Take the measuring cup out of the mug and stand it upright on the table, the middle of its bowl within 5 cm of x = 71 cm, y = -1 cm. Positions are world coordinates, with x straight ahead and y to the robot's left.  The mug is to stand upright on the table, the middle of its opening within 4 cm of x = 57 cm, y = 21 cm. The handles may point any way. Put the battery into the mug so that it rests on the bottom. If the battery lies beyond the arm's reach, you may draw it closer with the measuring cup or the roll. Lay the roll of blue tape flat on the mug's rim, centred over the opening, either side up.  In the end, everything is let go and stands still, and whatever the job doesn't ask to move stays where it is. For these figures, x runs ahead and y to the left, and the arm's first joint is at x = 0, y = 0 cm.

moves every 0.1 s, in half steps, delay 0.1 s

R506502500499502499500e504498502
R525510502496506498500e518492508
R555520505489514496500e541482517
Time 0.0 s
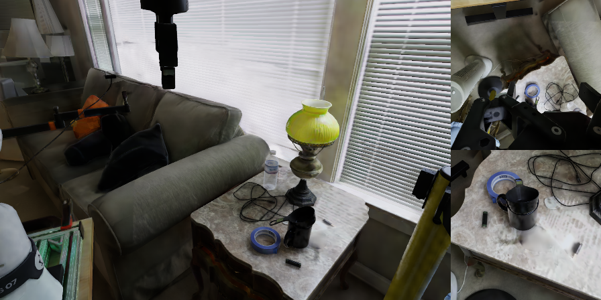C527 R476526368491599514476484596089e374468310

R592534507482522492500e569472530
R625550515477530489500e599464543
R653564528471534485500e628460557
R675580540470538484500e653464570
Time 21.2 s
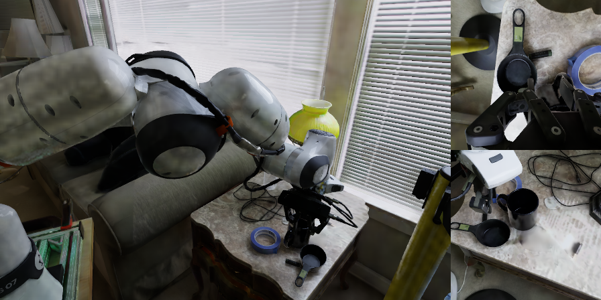C527 R564652402497600495418501558042e482529342

R491462577
R492470560
R491470562504502504500
R492472560
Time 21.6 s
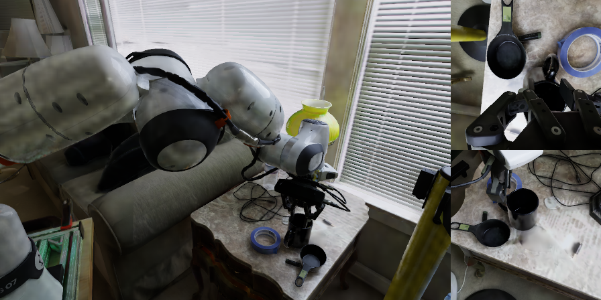C527 R564648412500600497418502557042e481529346

R492476558504502504500
R493480549504504504500
R493486543502504506500
R492492536502504506500
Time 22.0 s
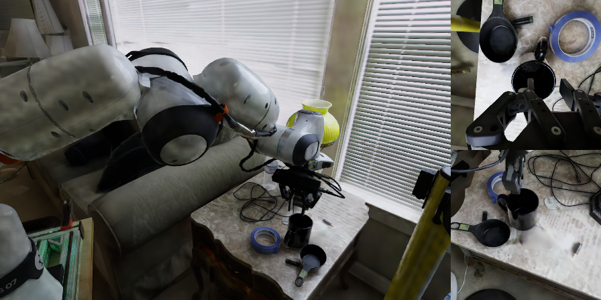C527 R564644420502600499418503557042e480529350

R492494531502504506500
R494498527502504509500
R494498524502502509500
R494500521502502509500
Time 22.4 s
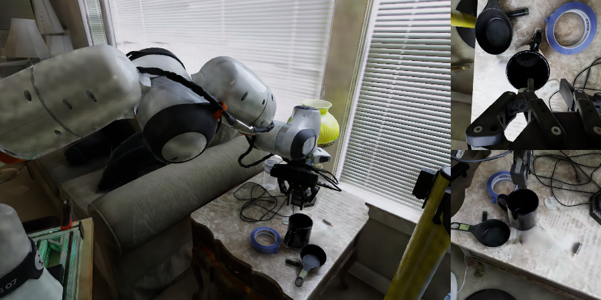C527 R564642425503600499418503557042e479529352

R493500519502502509500
R492500521502502509500
R492502518502502509500
R491502514502502509500
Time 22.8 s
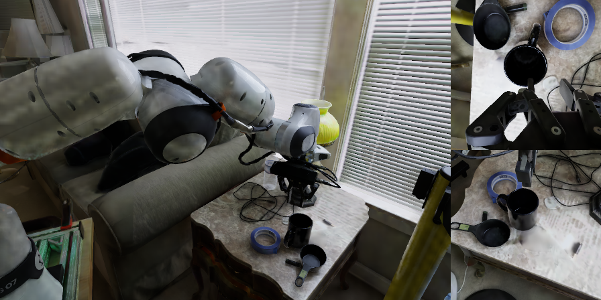C527 R564641427504600499418504557042e479530354

R491504508502504509500
R491506505502504509500
R493506504502504509500
R493506504502504509500
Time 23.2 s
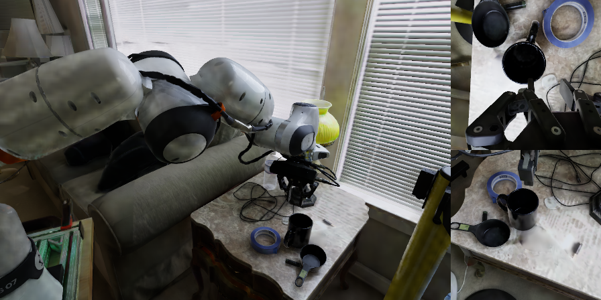C527 R564641428504600500418503557042e478531354

R494504502501502507500
R496504504
hold
hold
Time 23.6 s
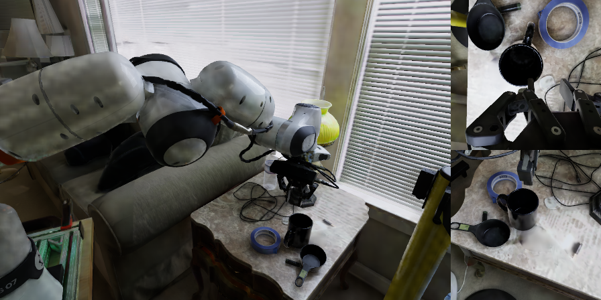C527 R563641428501600500419500559042e478532355

hold
hold
hold
hold
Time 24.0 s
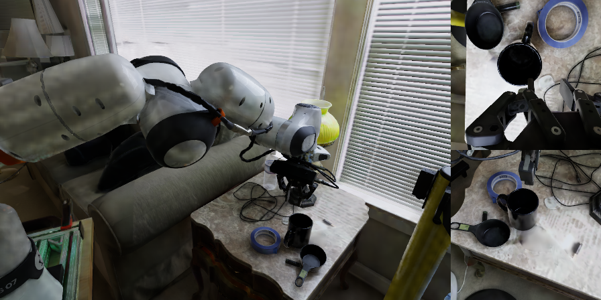C527 R563641429500600500419500558042e478533355

hold
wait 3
R498512494
R498526491
R497550487
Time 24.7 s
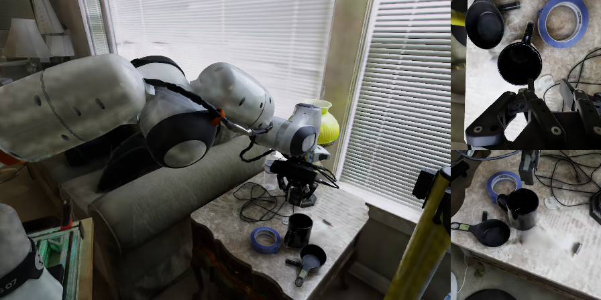C527 R563642429500600500418500558042e478534355

R495572483
R500578484
R505576490
R509568495503500495500
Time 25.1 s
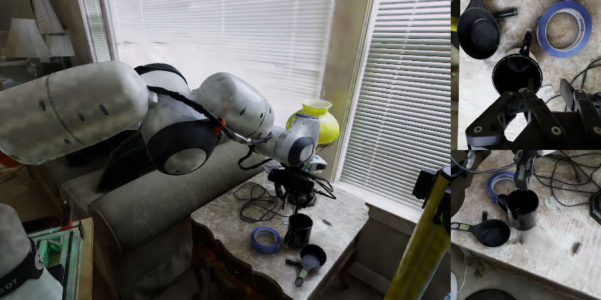C527 R560650426497600499418499558042e479537355

R513560499505500493500
R515546502503500492500
R517536504503500492500
R518522505501498492500
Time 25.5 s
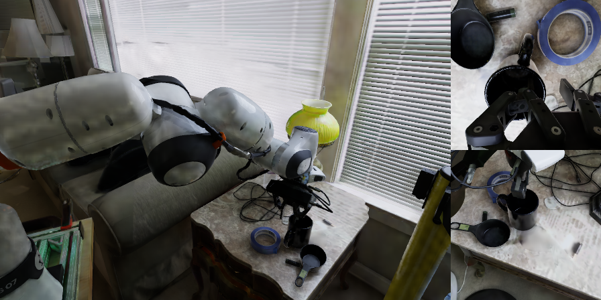C527 R559659425496600500419497558042e479542355

R518512505501498492500
R518508505501498492500
R515506505501498492500
R517506504501500492500
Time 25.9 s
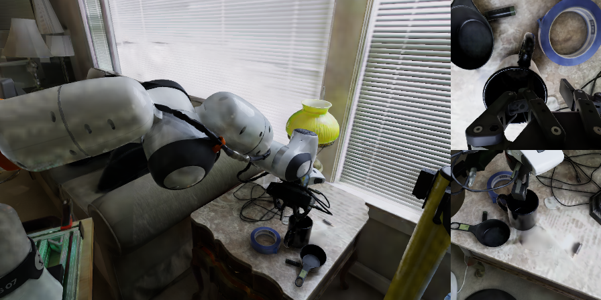C527 R559660425497600500419497558042e479544355

R515506502501500492500
R513506502501500492460
R508506501500500494460
R504504502500500497462
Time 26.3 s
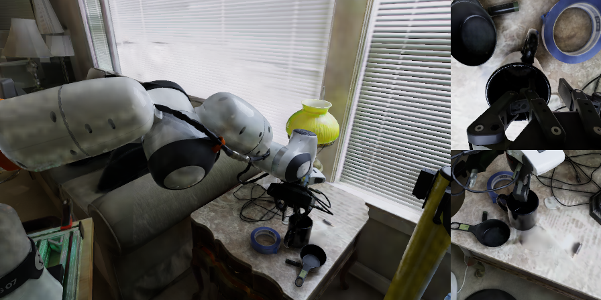C527 R561661426499600501418499557033e479544356

R500502500499502499471
R500498500500502500482
R500498500500502500491
R500498500500502500493
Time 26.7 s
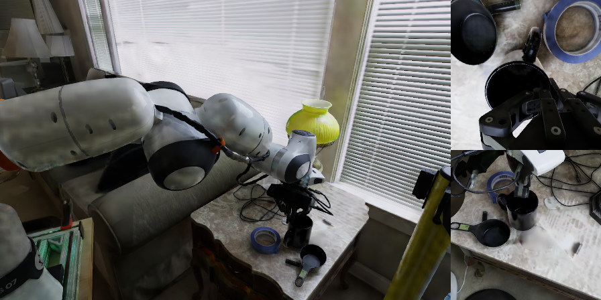C527 R561661426500600501418500557007e479545356

R500498500500502500493
R500498500500502500493
hold
hold
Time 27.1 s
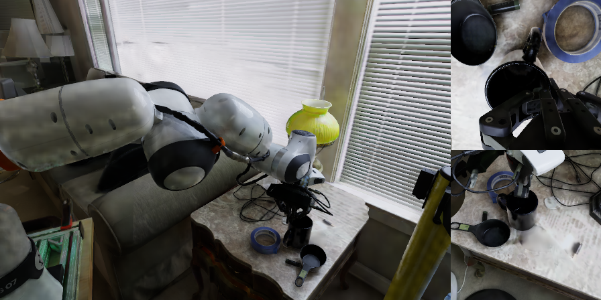C527 R561661426500600501418500558007e479545356

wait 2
R500482500
R500468500
R497440500
R492414499
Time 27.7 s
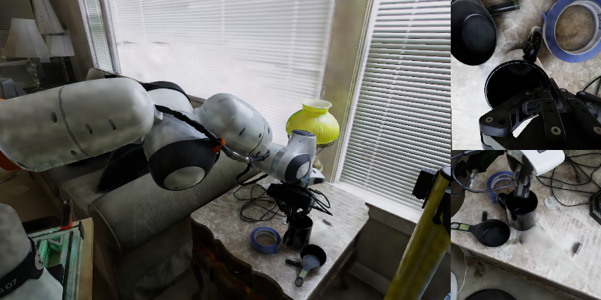C527 R562661426501600501419500558007e479544356

R466410501
R438418499
R407442497
R388462495
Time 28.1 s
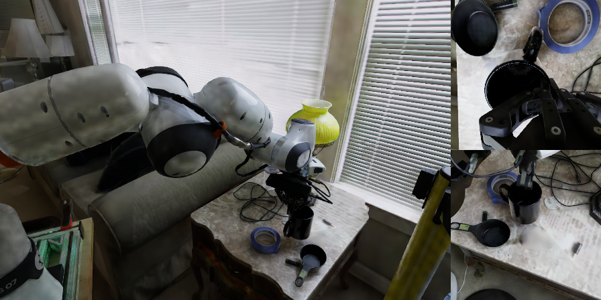C527 R561652428502600502419501559007e479536355

R382476490
R377478488
R377476488
R382472487
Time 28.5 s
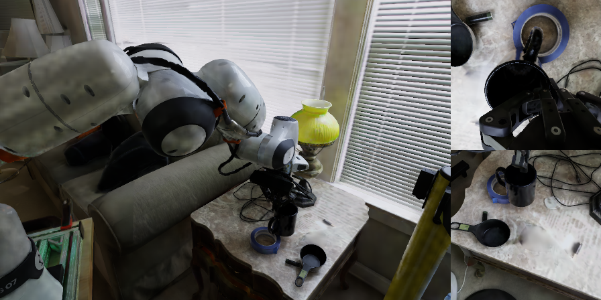C527 R547652431501600502419500559007e478526353

R382468487
R383466486
R386466486
R386466489
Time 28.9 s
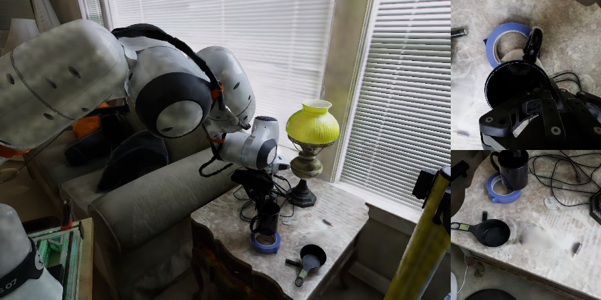C527 R532652432500600502419499559007e476519352

R386466492
R394468492
R406468493
R420468491
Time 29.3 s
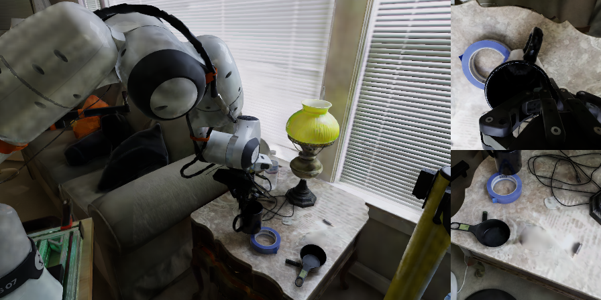C527 R517652433499600502419498559007e474512353

R435468490
R450468488
R461474489
R469480490
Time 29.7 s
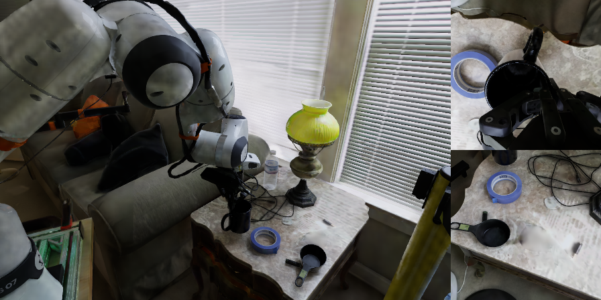C527 R508651434499600502419498559007e472509354

R475486490
R478488490
R482486492
R488488492
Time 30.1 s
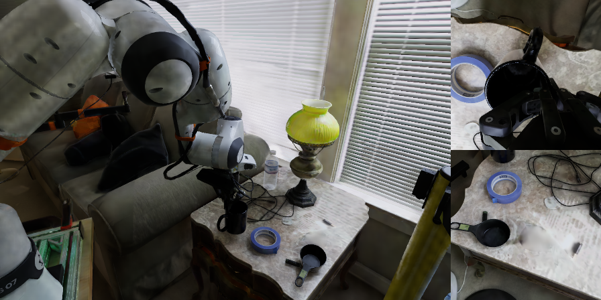C527 R505652434499600501419498559007e471508354

R492490494
R493490493
R493488495
R492488497
